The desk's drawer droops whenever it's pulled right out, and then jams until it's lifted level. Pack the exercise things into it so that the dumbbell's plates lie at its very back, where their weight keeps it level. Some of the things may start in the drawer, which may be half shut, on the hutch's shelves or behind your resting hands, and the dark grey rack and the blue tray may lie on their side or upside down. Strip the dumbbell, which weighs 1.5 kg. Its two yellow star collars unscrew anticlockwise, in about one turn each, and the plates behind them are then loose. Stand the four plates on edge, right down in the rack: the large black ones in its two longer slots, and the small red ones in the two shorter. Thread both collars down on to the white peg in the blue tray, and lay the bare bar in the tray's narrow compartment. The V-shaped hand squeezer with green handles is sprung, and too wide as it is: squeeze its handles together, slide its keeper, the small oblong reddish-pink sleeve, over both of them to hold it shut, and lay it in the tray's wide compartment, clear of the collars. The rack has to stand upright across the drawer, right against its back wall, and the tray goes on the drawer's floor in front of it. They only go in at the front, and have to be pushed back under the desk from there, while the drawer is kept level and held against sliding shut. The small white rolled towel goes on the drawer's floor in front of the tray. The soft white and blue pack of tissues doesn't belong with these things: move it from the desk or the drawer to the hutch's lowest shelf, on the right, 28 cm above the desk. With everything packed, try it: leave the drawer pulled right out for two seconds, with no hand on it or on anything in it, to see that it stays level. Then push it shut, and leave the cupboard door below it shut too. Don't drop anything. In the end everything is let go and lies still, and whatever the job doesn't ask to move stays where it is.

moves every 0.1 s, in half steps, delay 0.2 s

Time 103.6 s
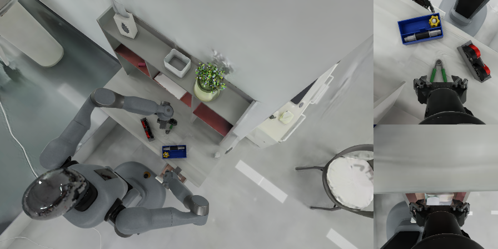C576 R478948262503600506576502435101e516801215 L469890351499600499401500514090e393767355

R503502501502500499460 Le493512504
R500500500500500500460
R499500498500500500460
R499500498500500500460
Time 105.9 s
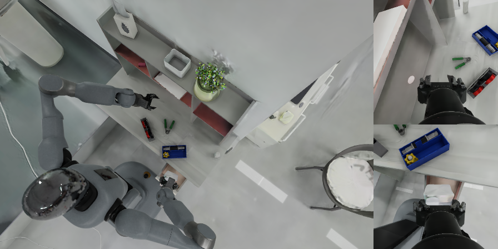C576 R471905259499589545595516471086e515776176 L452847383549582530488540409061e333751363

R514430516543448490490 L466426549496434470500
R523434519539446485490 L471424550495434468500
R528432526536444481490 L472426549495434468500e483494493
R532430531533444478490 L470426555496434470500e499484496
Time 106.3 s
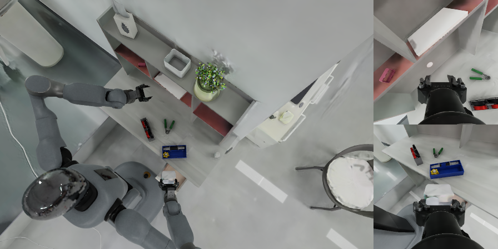C576 R470892263483574565598513512086e508769160 L445834394546574549537535414061e326749361

R539428540529442473490 L470422555498434469500
R538428542526438470490 L470422555495434468500
R543424551523440467490 L472422554496434470500
R544424555518440464490 L470418561498432469500
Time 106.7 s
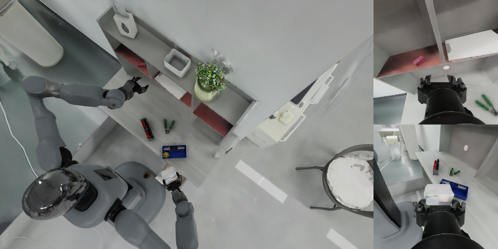C576 R473877269462564567583490555086e505766155 L438819404533567566580518443061e325748360

R543422564514442459490 L478434548497446473500
R546420567512444456490 L482448540497458480500
R545418571507444451490 L491472522499478490500
R551420576505446446490e541508566 L499486511501494497500
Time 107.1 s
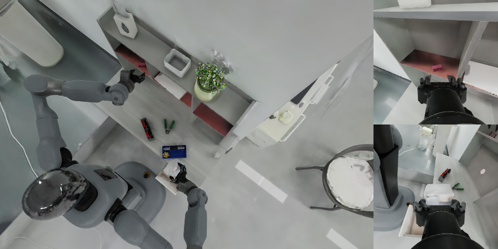C576 R480863279454570554545466583086e509766161 L432807414516565575598500479061e330746361

R551416582504452442490e543506576
R548420581500456443490 Le504472494
R545418584498460439490 Le504466492
R551416588499464435490 L497496503
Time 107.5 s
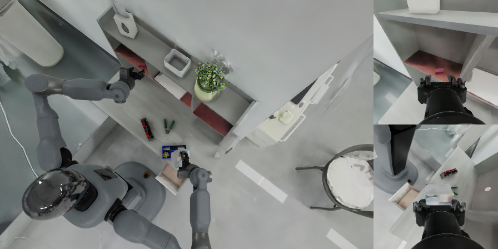C576 R490849292469587538496459591086e516765176 L433806415515564575598499481061e331744361

R551416588497470434490
R552418590496474432490e520462626
R555422589496478432490e510458623 Le504476494
R551426588497480436490 Le506470492
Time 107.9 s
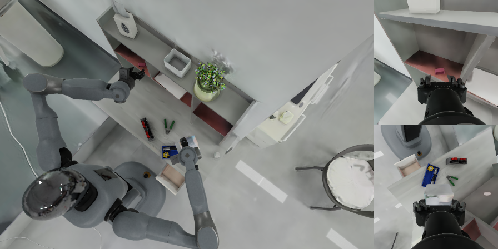C576 R503834308508595531459475588086e522758199 L432805415515564575598499482061e332740360

R557442582498484450490 L501496502
R562458576498488463490
R576474567498496475490e486458553
R574484564499498485490e488462544
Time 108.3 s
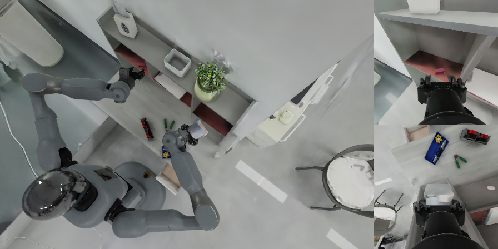C576 R515822325539586532442496581086e522750218 L432805415515564575598499482061e332737359

R586490560501500491490 Le504480494
R586496560 Le504476492
R585500558 L499496503
R584502556
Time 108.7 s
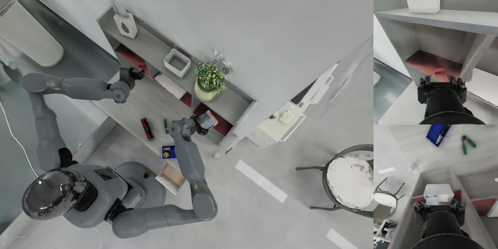C576 R530820338544584533440500580086e520746227 L433805415515564575598499482061e333735359

R562516540
R539530523
R514530510
R505520503 Le503486495
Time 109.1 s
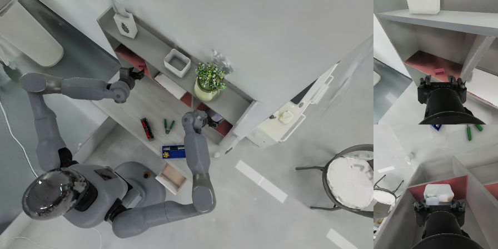C576 R542824346544584533441500580086e519748232 L432805415515564576598499482061e333734358

R501508504 Le503486495
hold
R501498504
R501496504
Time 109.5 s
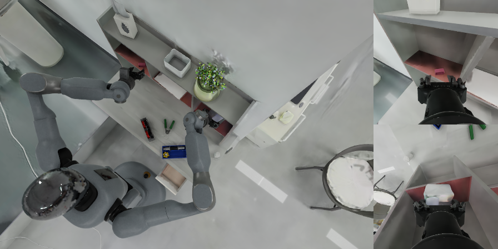C576 R543827346544584532441500581086e519750233 L432805415514564576598499482061e333733358

R501496502
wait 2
R501498502500500500517 L502512512
R501498502500500500517 L506522525
R500498500500500500514 L507534538
R500498500500500500505 L508538544
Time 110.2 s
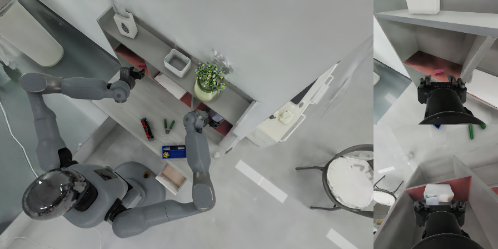C576 R543827346544584532441500581097e519750234 L433807417515564576598499482061e334733359

R491478492 L505536539
R480460486 L502530531
R470438481 L501518521
R462430475 L500514513
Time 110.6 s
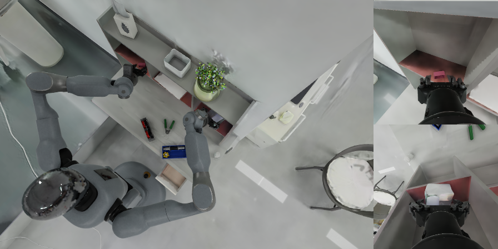C576 R541823345544584532441500581101e519748232 L435813425515564576598498482061e337736360

R451438474504500511489 L501508504500500500460
R441452476506500523489 L500506500500500500460
R436492473510502543491 L500504500500500500460
R424524475514502561500e515524434 L499504498500500500460
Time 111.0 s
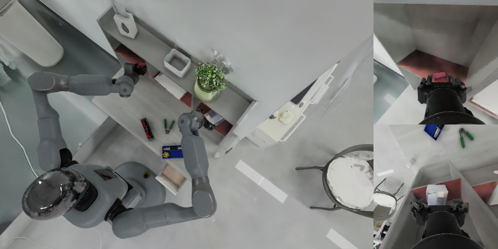C576 R531812340537587533442494581093e520745225 L435814427515564576598498482044e338736360

R430556469513502570500e518550428 L499504498500500500460
R436568467513502570500 L497504499501500502460
R440576467513510570500 L497504499
R442576471513516570500 L499504498
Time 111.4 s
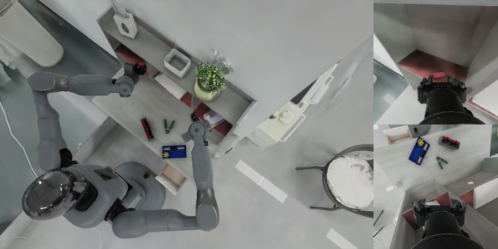C576 R514820335493590543454459578090e523752213 L435814427515563576598498482044e338736360

R439574476510524566500 L499504498
R442574478505530566500 L499504498
R437572481505532564500e493576448 L499504498
R437574483503536560500e488576447 L499504498
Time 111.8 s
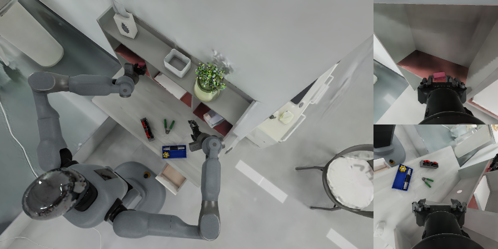C576 R501833332459573555493438578090e523766201 L435814427515563576598499482044e338737360

R437572488501542559500 Le494510502
R438570491498544556500 Le494510502
R441572495491548549500
R441576499486550547500
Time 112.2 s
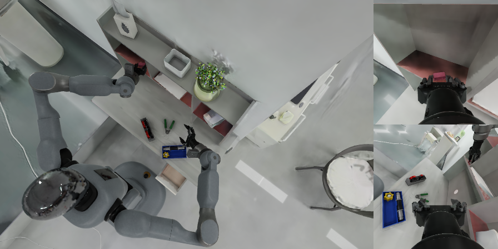C576 R490846331452551571543443570090e521778193 L435814427514563576598499483044e338737361

R441574505482552542500
R444576508477554537500
R441570518473554532500e485566518
R442570522469552527500e482578534
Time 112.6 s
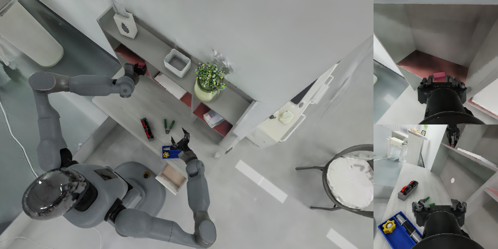C576 R482865334473551582586473544090e518790193 L435814426514563576598499482044e338738361

R445562531465550522500
R451564536460550518500
R455560543456548515500
R458562546453546512500
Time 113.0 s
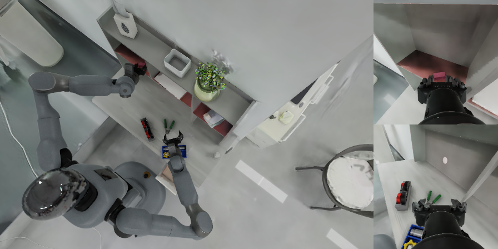C576 R476878338494568573599493514090e514802203 L435814426514563576598499482044e338738361

R472550543463538508500
R476538536473528507500e468520604
R495522516486516503500e490496558
R504502511
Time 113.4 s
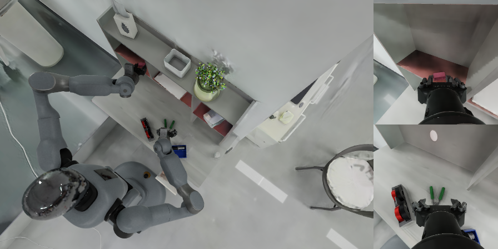C576 R469890344506586550599501486090e507815223 L435814426514563576598499482044e338738361

R504502501
hold
hold
hold
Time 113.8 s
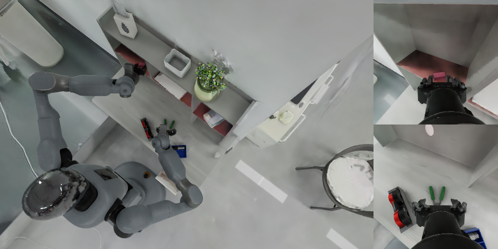C576 R469890346507587549599500485090e505814230 L435814426514563576598499482044e338737361

R499512511 L498490501
R497524522500502500500 L498478501
R498538530e495488542 L493470492
R500548530e496482546 L491462486
R510540522 L478466467
R508530516 L467472452
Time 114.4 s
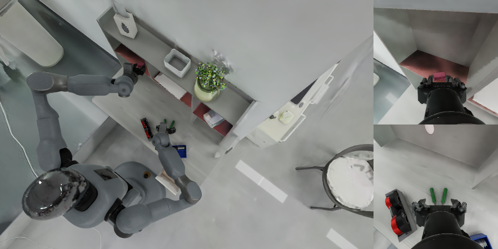C576 R468897351507586550599501484090e505814234 L433811425513564575598500483044e335737360

R502520512e503478528 L469478451
R500514506e510468528 L475482458
R506506504499500498460 L489484479
R503502501500502500460 L500488494
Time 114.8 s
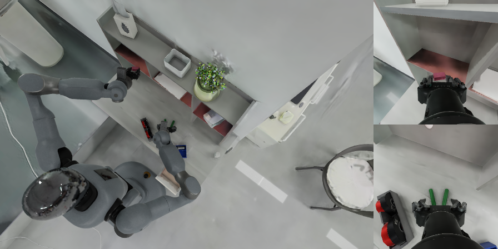C576 R469901354508587549599501484090e504811239 L426809415514564575598500483044e328736358

R498500501500500500460 L503488503
R497500499500500500460 L502488506
R497502499498500501460 L502488506
R497502497498500501460 L502488506
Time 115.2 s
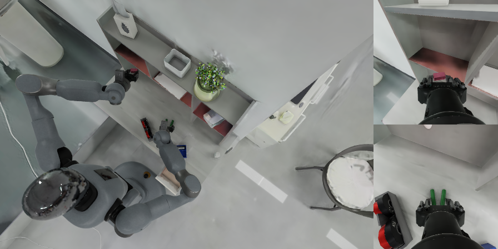C576 R470901354508586550599500483042e505809241 L425809414514564575598500482044e326736358

R497502497500500500469 L504488505
R497502497500500500469 L504488505
R497502497500498500469 L503490503
R497502497 L503490503
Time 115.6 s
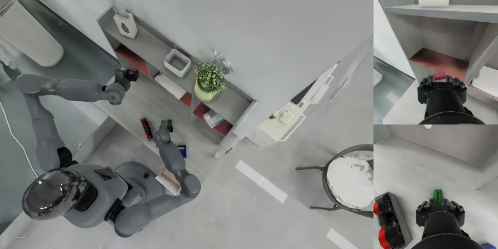C576 R470901354509587549598500483031e505809241 L425808414514564575598500482044e326736358

R497504497 L503492503
R499504496 L503492503
R499502496 L503492503
R499502496 L503492503
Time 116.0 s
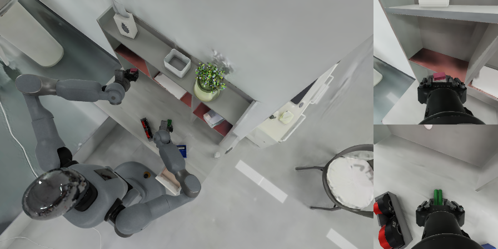C576 R470901354508586550599500483031e505809241 L425808414514564576598499482044e326736358

R499504496 L503492503
R499504496 L503492503
R499502496 L501496502
R499502496
R499504496
R499504496
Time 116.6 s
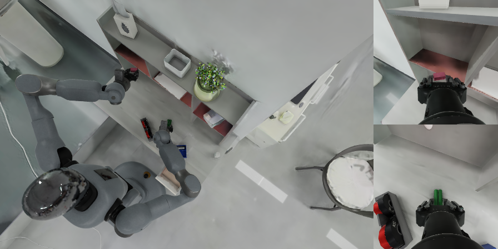C576 R470901354508587549599500483031e506808240 L426807414516563576598499480044e323737357

R499502496
R499502496
R499504496
R499504496
R499502496
R499502496
R499504496
R499504496
R499502496
R499502496
R499504496
R499504496
R499502496
R499502496
R499484496 L502512480498514501490
R499464496 L504524461497526503490
R491440492503490501490 L500550426494544508490
R482432485505480503490e542434488 L503564402493560511490
R464436463513458506490e557414462 L498576387492568513490
R452440445516440505490 L500574382492570513490
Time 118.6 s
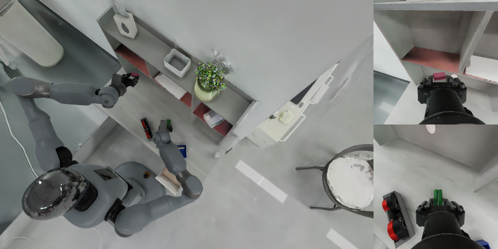C576 R467892352504586550599502490031e510803237 L427815402534566567588502453044e313742354

R451450424515434506490 L498576382492568513490
R443448426515432508490 L499574384492568513490e440558467
R448448429515434508490e529424454 L497574385492568513490e457548472
R447448429515432508490e521434468 L498574387491566511490
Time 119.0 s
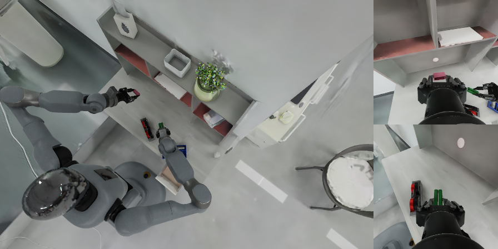C576 R456881340473579556592505538031e519788227 L427829379556572540552506415044e298753347

R450450428515432506490 L496576389490566514490
R451452430515434508490 L493578391490566514490
R461460448513448506490 L493576397492566513490
R477472463510464503490 L492578395492568513490
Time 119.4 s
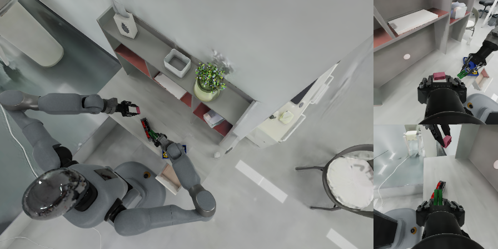C576 R441869324440569541558502581031e522777222 L428844352561579500496503400044e299755348

R490486482504482501490e500504494 L493574399494566513490
R499496496e499510492 L493572403494562515490
L494556426496548512490
L495542449496534508490
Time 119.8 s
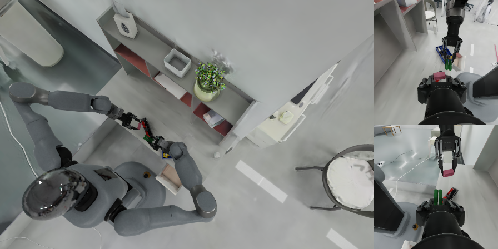C576 R439866321435568535548500588031e523775221 L428858331548583471451497413044e312750355

L494524477497516505490
L496512495
L496506501e496508501
L496506499e496508499
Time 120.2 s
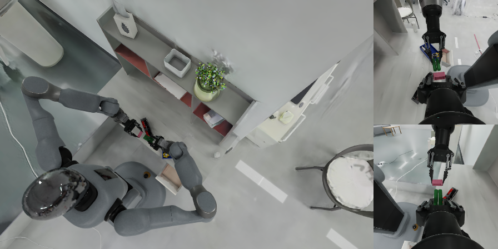C576 R439866321435568535548500588031e523775221 L428861327542583465442495419044e321748359

L498504501
hold
L497504499
L497504499
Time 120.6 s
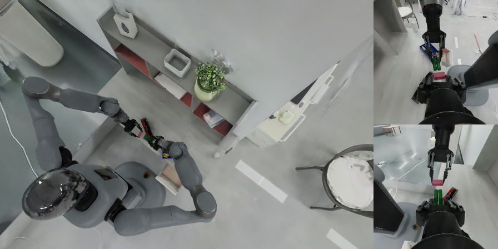C576 R439866321435568535548500588031e523776221 L427862326542584465442495419044e321749359

L497504499
L497502499
L497502499
L497504499
L497504499
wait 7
L508502497500498500490
L515504495503496501490
L517504494
L516504490
L514506491
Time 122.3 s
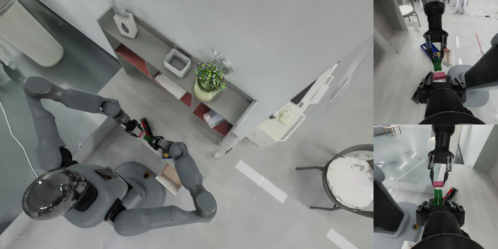C576 R439866321435568535548500588031e523776221 L429863326542584466443495418044e323749360

L515504493
L516504492
L519506494
L520506491
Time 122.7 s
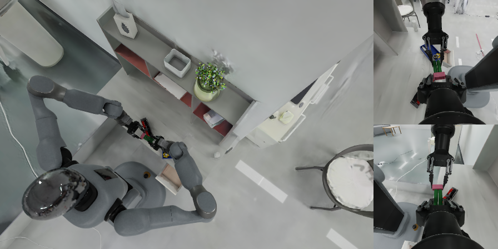C576 R439866321435568535548500588031e523776221 L432864324542584466443495418044e327749361

L522508490
L524508490
L522508490
L513504496
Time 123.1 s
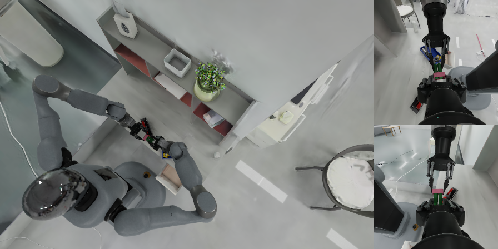C576 R439866321435568535548500588031e523776221 L437865322542584466443495418044e332750363

L504500499
hold
hold
L501500502500500500518
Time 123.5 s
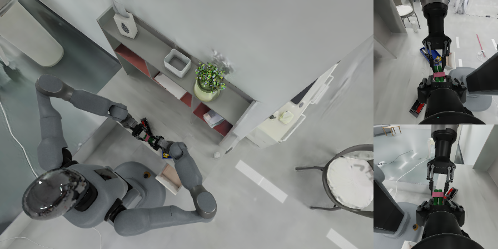C576 R439866321435568535548500588031e523776221 L438866321542584466443495418044e335750363

L501500502500500500518
L500498500500500500515
L502498499500500500505
L502498499
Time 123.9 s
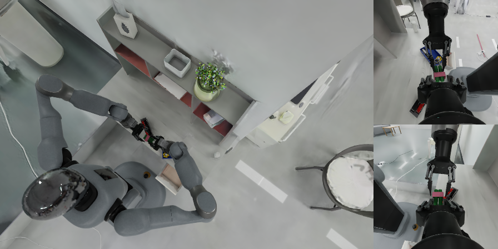C576 R439866321435568535548500588031e523776221 L438866321542584466443495418060e335750363

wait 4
L493486504
L487474511
L479456518
L471446520
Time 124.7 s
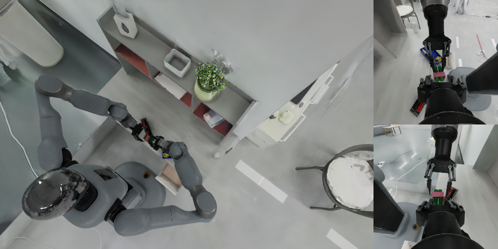C576 R439866321435568535548500588031e523776221 L437863322542584466443495418060e332749362

R518510490499494498490 L477452518
R536518481499486498490 L482466515
R574534469499478492490 L490484508
R598546458498470488490 L497496503
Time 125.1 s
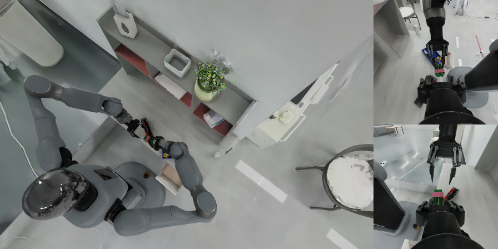C576 R443868317433568529540500592031e523775221 L433854326542584466443495418060e324746360

R613552453496466489490e499512503
R619556453498464488490e495522510 Le508482497
R612554458498466488490 Le509478497
R606550458496468489490
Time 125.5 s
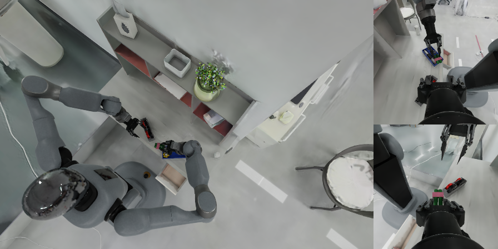C576 R462877307433573512517499599031e522776222 L432853326542584466444495418060e323745359

R578538469497476491490
R558530478497484492490e494518513
R526516489499490498490e496516506
R505506503
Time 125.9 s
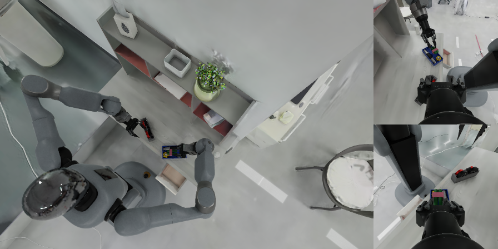C576 R479885300437577498497500600031e522778225 L432853326542584466443495418060e324743359

R497502503
hold
hold
hold
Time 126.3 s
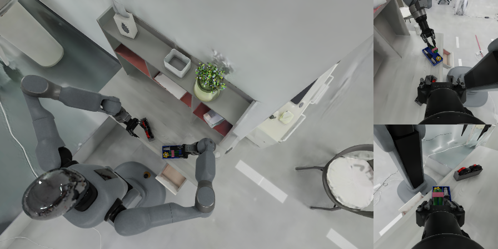C576 R480886300436577497496500600031e521780226 L432853326542584466443495418060e324743359

R496514501
R494526502499502498490
R496534499
R495534497
R499530498
R503524497
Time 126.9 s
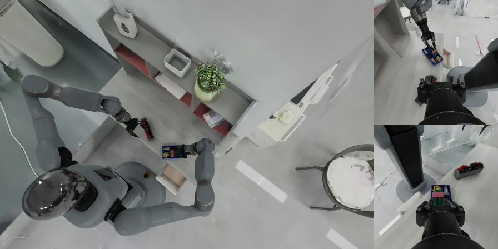C576 R479891300437578498497500600031e520782227 L432853326542584466443495418060e324743359

R510516499
R515512499
R517508501
R515506499
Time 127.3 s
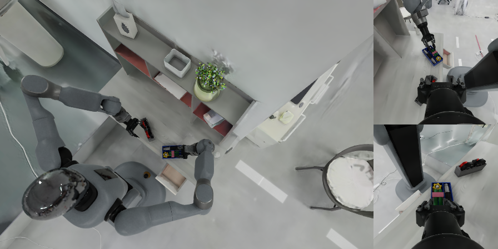C576 R481895300437578498497500600031e520784229 L432853326542584466443495418060e324743359

R510504499
R504502499
hold
hold
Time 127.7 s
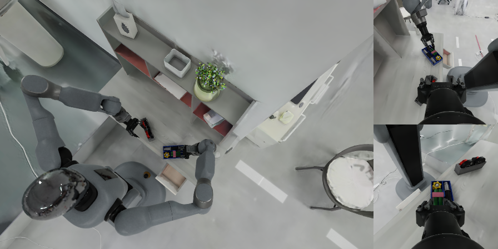C576 R482895300437578498497500600031e519785229 L432853326542584466443495418060e324743359

R500502500500500500514 L501518483496500495480
R500502500500500500510 L502536463495502491480
R500500500500500500508 L498572431490502489486
L502590413489502485500
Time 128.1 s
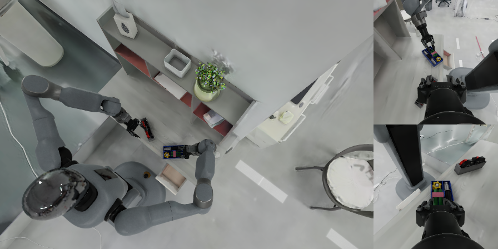C576 R482895300437578498497500600041e519785229 L433857323545582465443496418044e325747360

R508478499 L497606398486504484500
R515454501 L500606394485504482500e536602518
R521434506499504498483 L497610398484502484500e537616511
R520428508499508498483 L503608402483502482500
